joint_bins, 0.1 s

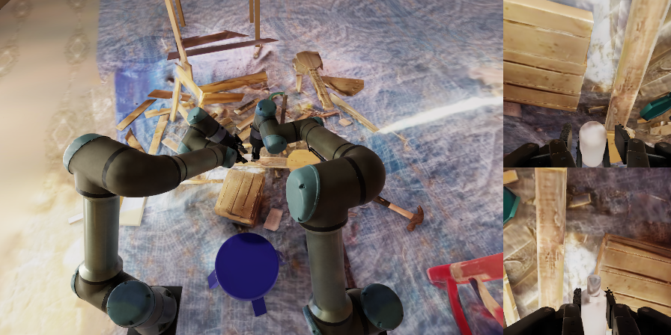R joints 106 -55 85 -124 -81 -73, 622 11 167, 0 17 -99, -100 1 0, 26. L joints 65 -55 96 -147 -122 63, 623 51 172, -1 -57 -82, 100 -2 0, 49. Camera -97 -15 1152, 56 3 -83, 1 -100 -3

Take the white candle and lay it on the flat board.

128 128 128 128 128 128 0 128 128 128 127 128 128 132
